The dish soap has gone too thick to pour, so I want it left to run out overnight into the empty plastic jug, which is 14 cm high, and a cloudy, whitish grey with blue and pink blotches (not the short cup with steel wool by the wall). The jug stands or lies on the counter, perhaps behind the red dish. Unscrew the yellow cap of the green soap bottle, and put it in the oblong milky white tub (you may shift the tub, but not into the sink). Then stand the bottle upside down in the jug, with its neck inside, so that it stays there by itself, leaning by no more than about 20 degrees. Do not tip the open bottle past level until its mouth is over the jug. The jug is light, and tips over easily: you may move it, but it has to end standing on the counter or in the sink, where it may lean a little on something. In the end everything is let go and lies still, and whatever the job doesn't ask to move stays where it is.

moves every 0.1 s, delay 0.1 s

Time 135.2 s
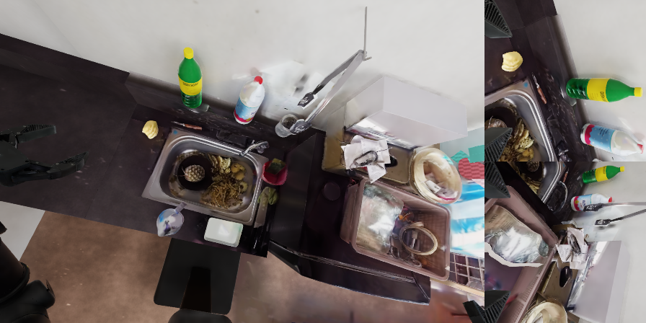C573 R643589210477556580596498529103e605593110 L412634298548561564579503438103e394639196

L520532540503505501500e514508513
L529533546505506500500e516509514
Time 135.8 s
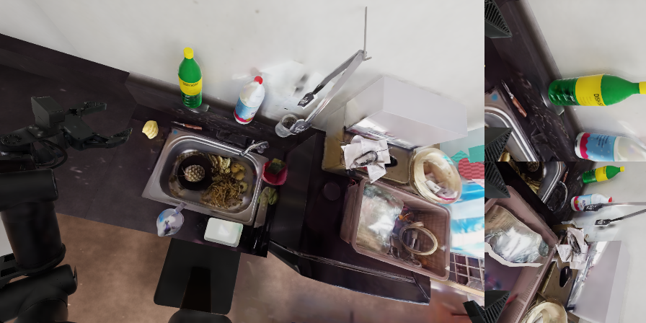C573 R643589210477556580596498529103e605593110 L433651329555548568572514432103e404644205

L559517547511500491500e521505519
L558511543512499490500e521504519
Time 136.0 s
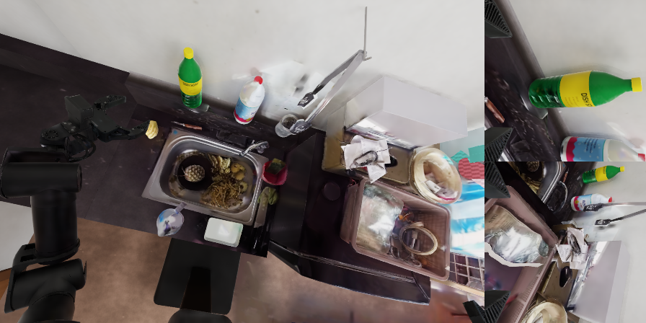C573 R643589210477556580596498529103e605593110 L445655339557538573574515434103e408645209

L553508538511496489500e521503518
L547506533509494488500e520502517
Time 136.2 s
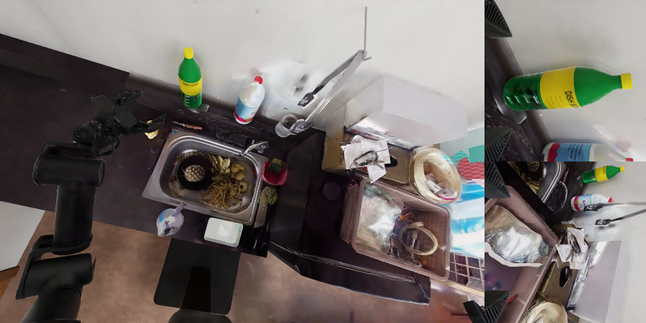C573 R643589210477556580596498529103e605593110 L455656347557526578577515438103e412646212

L540504527507494488500e519501516
L532503522506493489500e517500515
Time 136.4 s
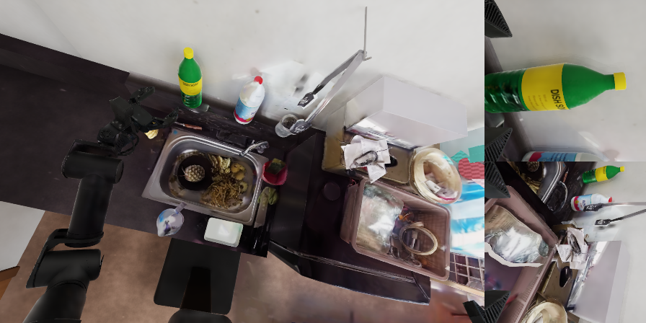C573 R643589210477556580596498529103e605593110 L463656353555516582581511443103e416646215

L524502518505493491500e515500512
L518503513503494493500e512500510
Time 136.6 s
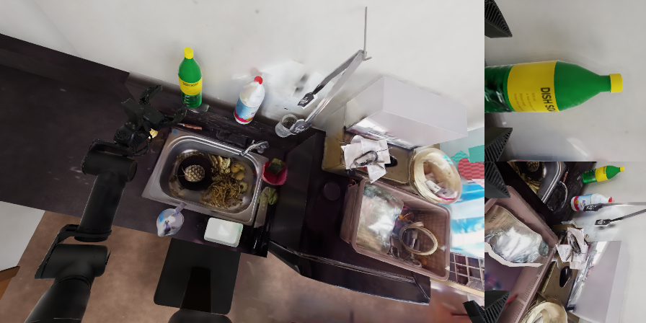C573 R643589210477556580596498529103e605593110 L468656357551509585585508448103e419646218

L512502509502495495500e509499507
L508501505501498497500e505500504
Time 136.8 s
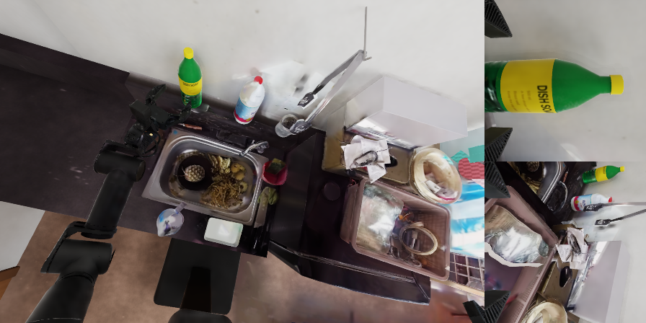C573 R643589210477556580596498529103e605593110 L470657359548506588588505452103e421646219

L504501502e502500502
hold
